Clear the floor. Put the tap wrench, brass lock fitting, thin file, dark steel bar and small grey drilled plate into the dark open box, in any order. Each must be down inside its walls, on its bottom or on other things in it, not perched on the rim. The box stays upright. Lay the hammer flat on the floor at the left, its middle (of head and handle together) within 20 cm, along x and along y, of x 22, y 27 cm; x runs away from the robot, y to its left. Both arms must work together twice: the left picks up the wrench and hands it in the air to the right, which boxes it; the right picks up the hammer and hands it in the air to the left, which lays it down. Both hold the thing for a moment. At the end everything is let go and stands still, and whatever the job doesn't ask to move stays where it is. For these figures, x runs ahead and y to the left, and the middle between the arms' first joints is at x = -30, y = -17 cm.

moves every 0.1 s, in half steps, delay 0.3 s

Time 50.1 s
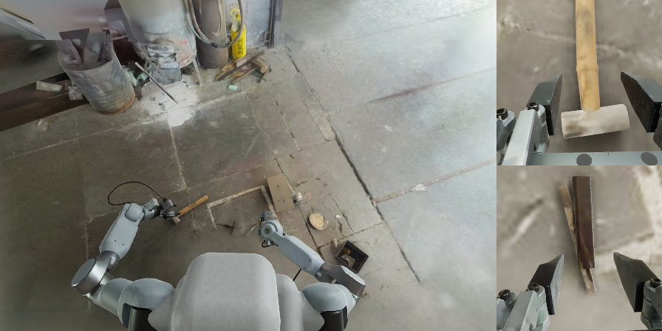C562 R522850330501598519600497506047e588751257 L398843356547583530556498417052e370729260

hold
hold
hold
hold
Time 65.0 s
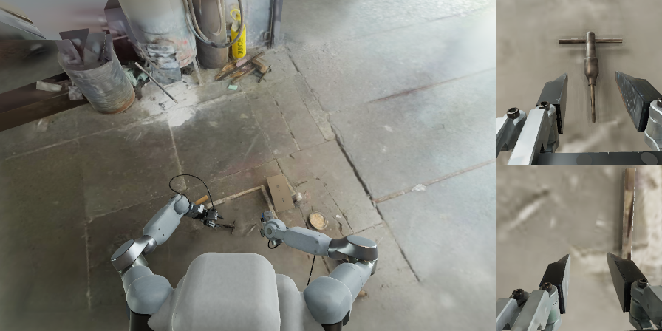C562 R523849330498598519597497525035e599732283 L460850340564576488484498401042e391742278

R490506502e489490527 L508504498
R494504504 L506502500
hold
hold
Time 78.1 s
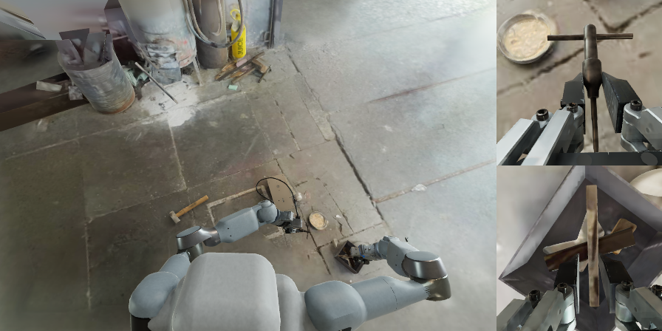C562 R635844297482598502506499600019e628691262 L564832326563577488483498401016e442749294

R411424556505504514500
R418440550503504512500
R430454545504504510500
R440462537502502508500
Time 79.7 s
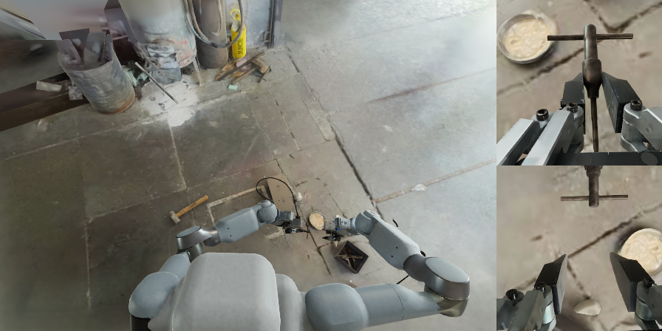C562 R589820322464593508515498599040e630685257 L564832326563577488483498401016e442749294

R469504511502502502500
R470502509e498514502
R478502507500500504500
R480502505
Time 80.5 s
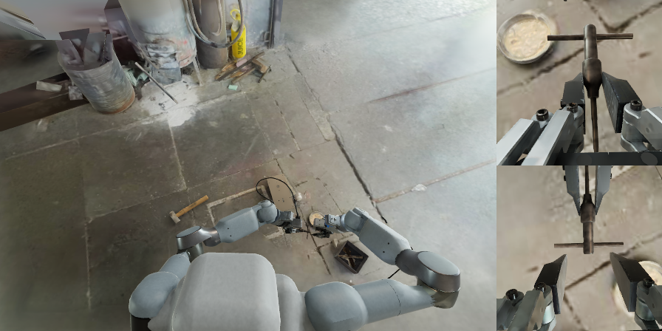C562 R578822326460591508516498599040e629688261 L564832326563577488483498401016e442749294

R488502505
R492500502
hold
hold
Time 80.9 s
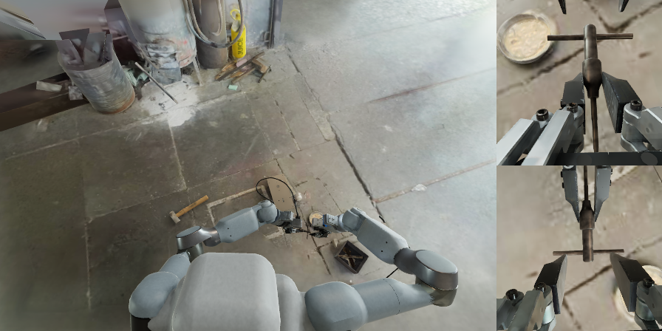C562 R575822326460591508516498599040e629689262 L564832326563577488483498401016e442749294

hold
R492510504
R488522505
R488526503
R494524500
R496520498500502500500
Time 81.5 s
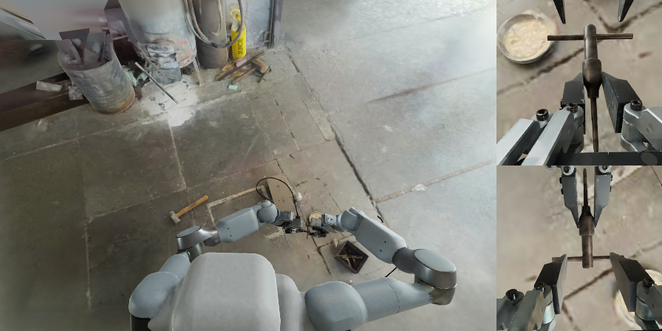C562 R573825327459591509516498599040e628690264 L564832326563577488483498401016e442749294

R496518498
R498512498
R498512500
R498514500
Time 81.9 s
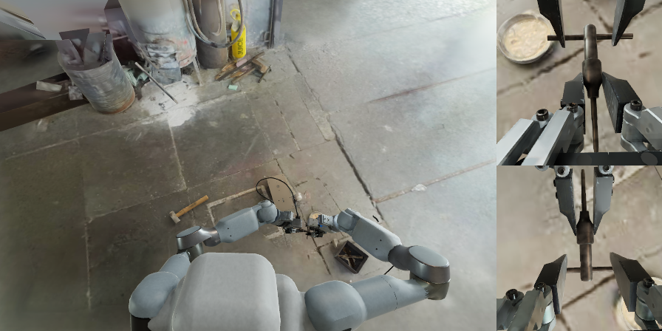C562 R572828327459591509517497599040e627693266 L564832326563577488483498401016e442749294

R498514498
R498510498
R500506500
R502504500500500500465
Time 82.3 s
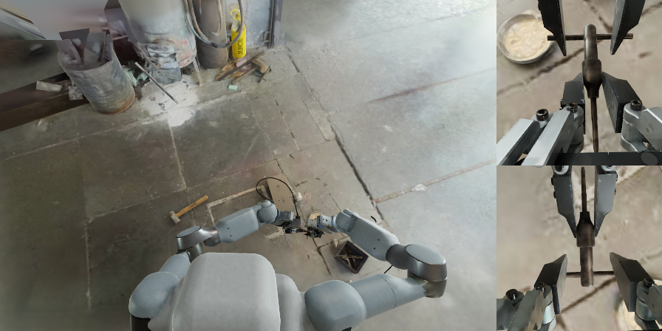C562 R571830327459591509517497599040e627694267 L564832326563577488483498401016e442749294

R504502500500500500465
R502502498500500500475
R502502500500500500491
R502502500500500500491
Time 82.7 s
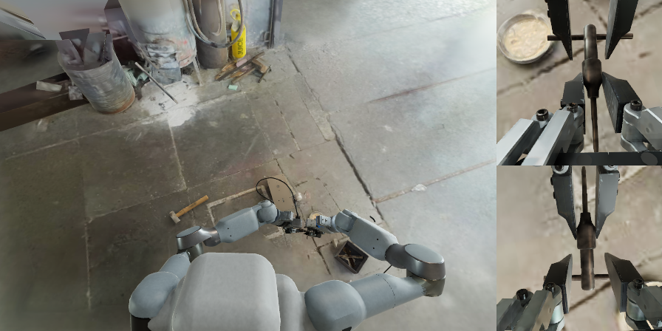C562 R571831327459591509517498599016e626694268 L564832327563577488484498401016e442749294

R502502500500500500491
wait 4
L500500498500498500525
L500500498500498500525
L500500500500500500521
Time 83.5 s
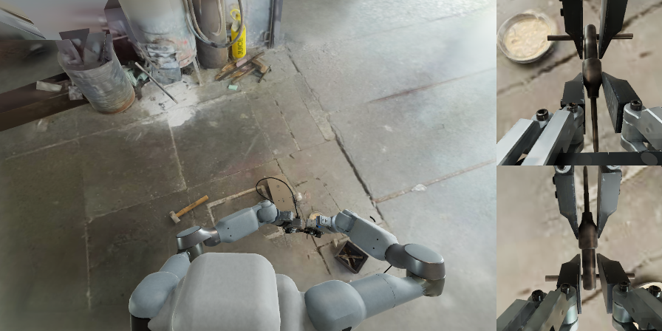C562 R570831327459591509517498599016e626694268 L564832327563577488484498401016e442749294

L498502502500500500506
hold
hold
hold
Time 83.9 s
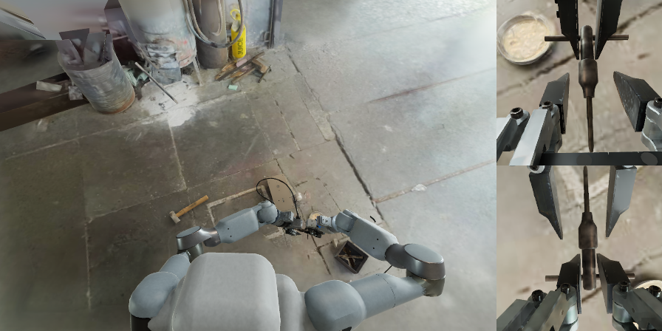C562 R571831327459591509517498599016e626694268 L565832326563576488484498401040e441750293

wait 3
L490490502
L482480503
R510500496500506500490 L468460505
R520500491500512500490 L462444508
R520502489500510500490 L470452509
R527504485500514500490 L470452505e451482518
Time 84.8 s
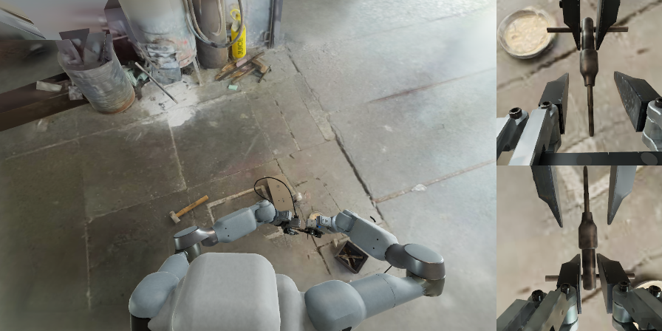C562 R571831327459591510518497598016e627694267 L560829326563577488484497401040e437749294

R537504480500522500490 L458448504e441478519
R547504476498526498490 L451450512
R549504474498528500490 L454448506
R553506472500530500490 L450446506
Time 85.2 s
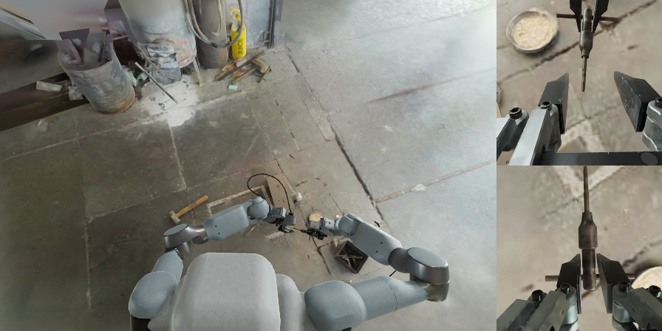C562 R578831324461591516532497595016e628692262 L550819329563577488484497401040e425746296

R547506474500524498490 L462460508
R547506470498526500490 L476470505
R555506467500534500490 L482474499
R547506474500522498490 L486482503e480484511
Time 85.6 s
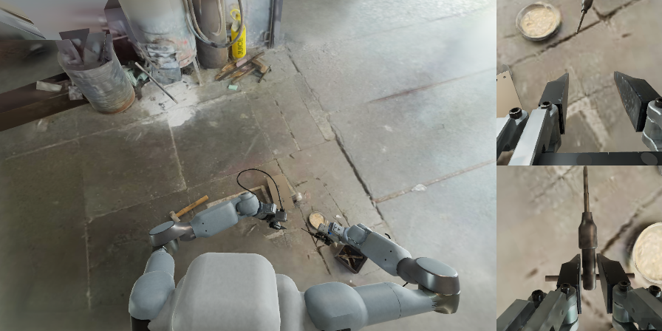C562 R588832320465591523549497587016e630689256 L541811330563577488484498401040e416743297

R543506470498522500490 L498490502e491486512
R551504476500532502490
R547506474498522498490
R549508470498522498490
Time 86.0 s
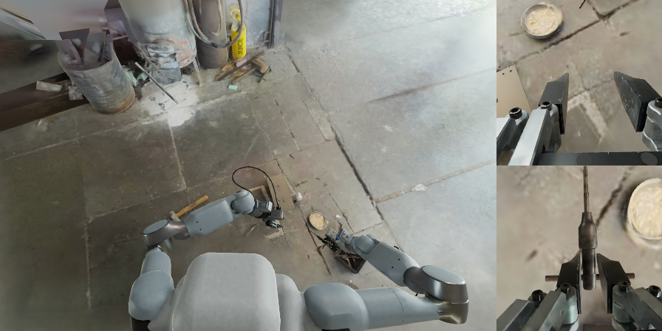C562 R595833316468590529563498578016e631686252 L539809331563576488484498401040e413742298

R557504473500532500490
R549506472498522498490
R549508472498522498490
R557506475500532500490 Le494490510
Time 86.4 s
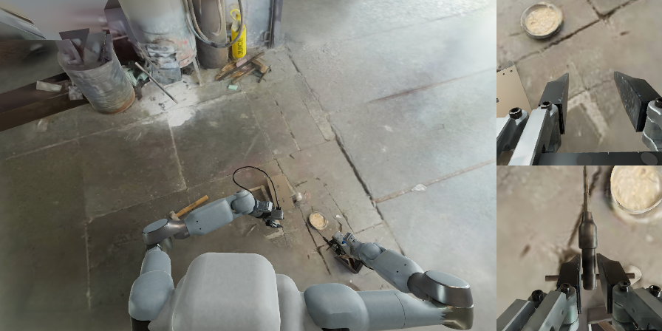C562 R606834311475591534578498562016e631684248 L539809330563576488484498401040e413741299

R549506472498522498490 Le494488510
R551506470498522496490
R559504473500532498490
R547504474500522498490
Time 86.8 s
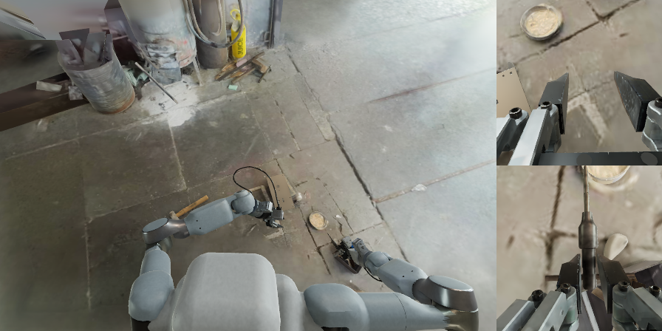C562 R615835306482591538588498547016e632682246 L539809330563576488484498401040e413740299

R549506472500520498490
R557506471500526500490
R568510461498518498490
R566510463498508498490 Le495488512
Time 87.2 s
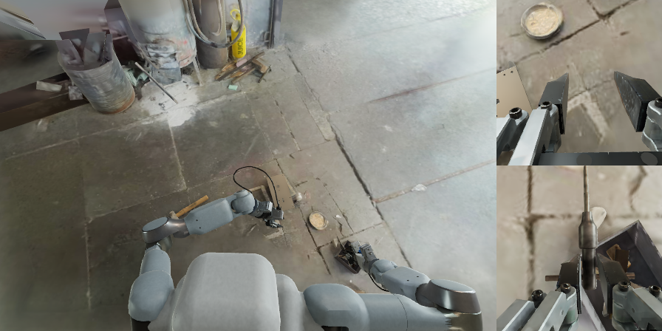C562 R622835303487590541594498533016e632681245 L539809330563576488484498401040e412739300

R559512471 Le495486512
R549518476
R529530485
R518538491
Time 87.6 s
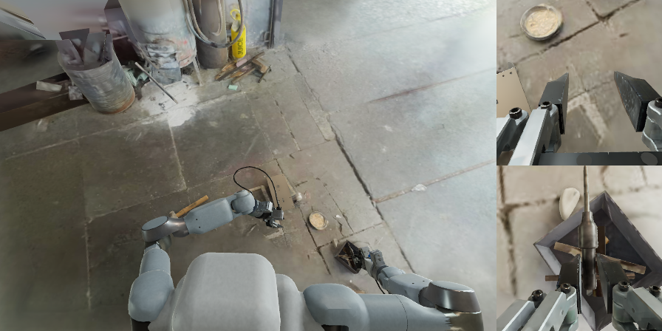C562 R634837297491591541597498525016e632682245 L539809330563576488484498401040e412739301

R508542496e496540506
R506538496e496538502
R508526496 Le495486512
R506522498 Le495486512
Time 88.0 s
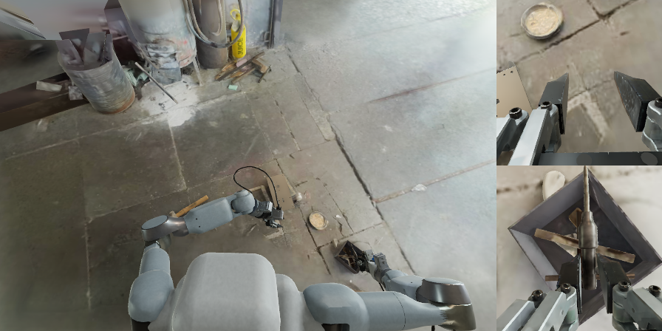C562 R637844295491591541597498525016e631687248 L539809330563576488484498401040e412738302

R506520502
R502518502
R504516500
R506512498
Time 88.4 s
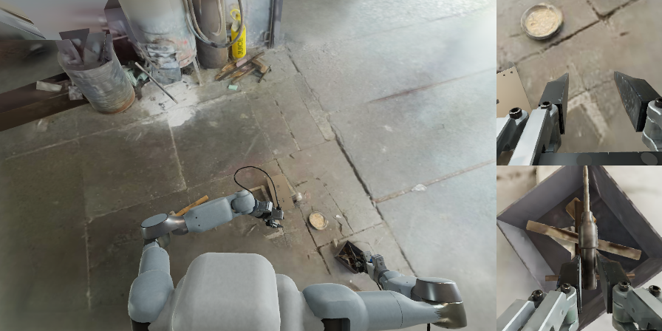C562 R637849295491591541597498525016e630692249 L539809330563577488484498401040e411737303

R504512498
R504514498 Le495486512
R502512498 Le495484514
R504508498
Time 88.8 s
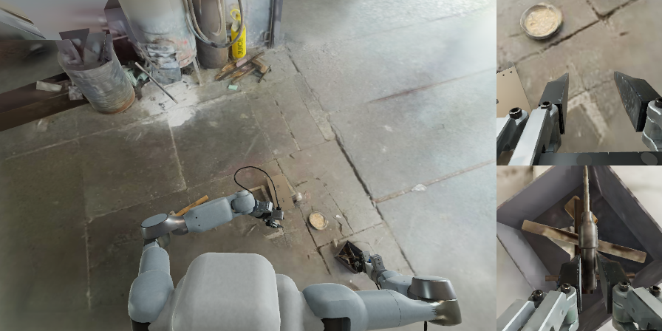C562 R638851295491591541597498525016e630695250 L539809330564576488484498401040e411736303

R504504498
R504502500500500498514
R502502498500500498509
R502502498500500500507
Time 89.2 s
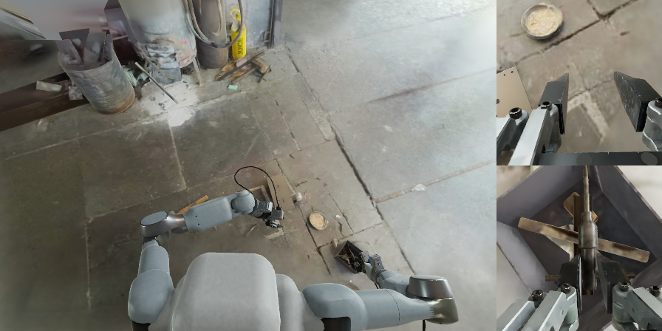C562 R638853295492591541597498525016e629696250 L539809330563577488484498401040e411735304

Le496490508
Le496490508
hold
hold
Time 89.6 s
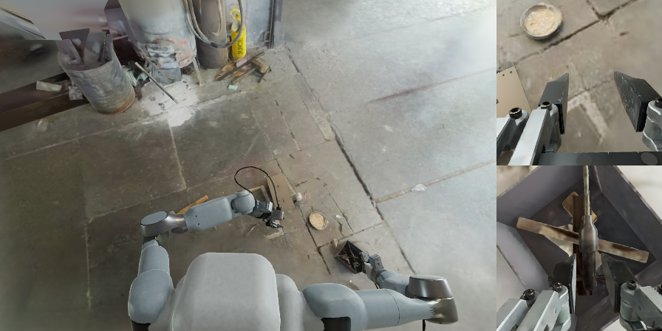C562 R638853295492591541597498525024e629696250 L539808330563576488484498401040e411734305

hold
R500478500
R500454500
R502414504
R498390508
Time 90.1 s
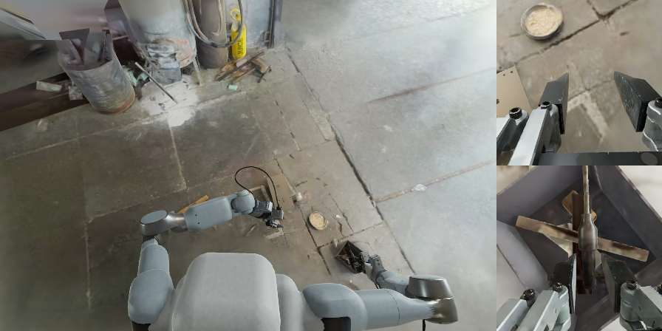C562 R638851294492591541597498525024e630691248 L539809330563576488484498401040e411734305

R495402512
R488428511
R486464509
R494484508
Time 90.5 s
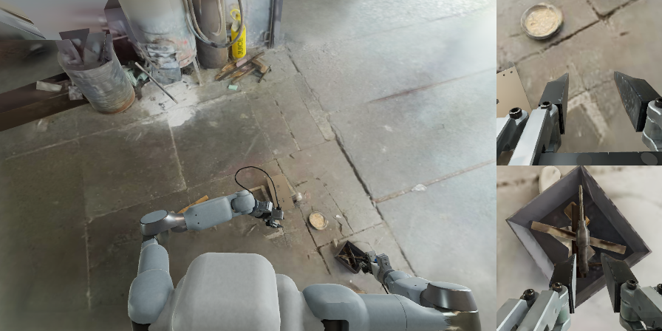C562 R639833294493591540597497525024e632680243 L539809330563576488484498401040e411733305

R494496506
R498498504
R498498504
R498498504
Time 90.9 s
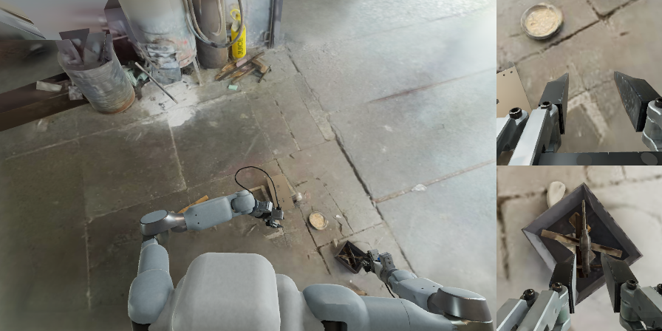C562 R638830294492591541597498525024e632675240 L539809330563576488484498401040e411733305

R500498504
hold
hold
hold
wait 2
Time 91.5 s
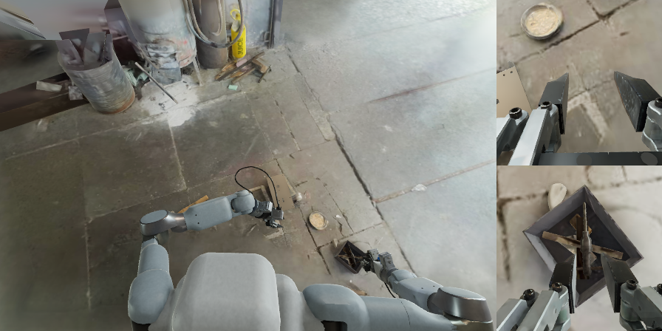C562 R638830295492591541597498525024e632675240 L539809330563576488484498401040e411733305

hold
hold
hold
hold
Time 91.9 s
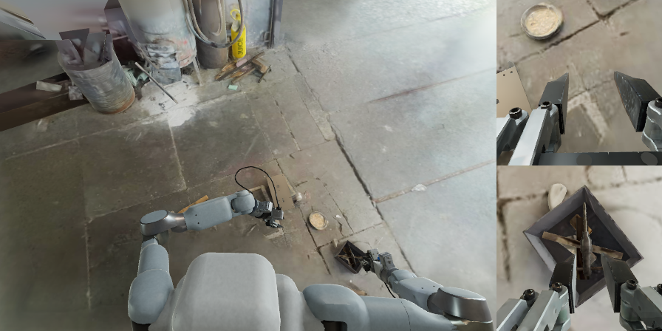C562 R638830295492591541597498525024e632675240 L539809330563576488484498401040e411733305

hold
hold
hold
hold
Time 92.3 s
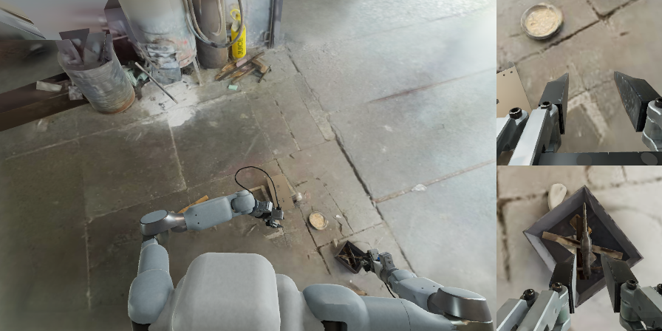C562 R638830295492591541597498525024e632675240 L539809330563576488484498401040e411733305

done
